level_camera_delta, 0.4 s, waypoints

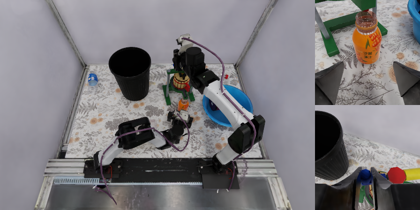R 84 598 622, -36 22 91, 93 0 36, 19. L 134 886 469, 29 4 96, 96 2 -29, 86. Camera 961, -1 86 51, 100 1 0

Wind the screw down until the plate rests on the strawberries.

R517505566500501499481 L500500500500500500499
